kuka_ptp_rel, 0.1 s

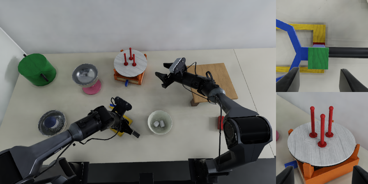R joints 5 101 -57 -76 -45 53, 433 -123 215, 61 71 -34, 76 -65 0, 60. L joints -50 82 -53 3 50 -15, 197 77 153, 21 -17 -96, -61 -79 1, 41. Camera -1 -2 857, 44 0 -90, -2 -100 -1

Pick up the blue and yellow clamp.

R: GRIP(59.4)
L: PTP_REL {A1 0.13, A2 1.46, A3 1.05, A4 0.10, A5 -2.48, A6 -0.07}
L: GRIP(39.6)
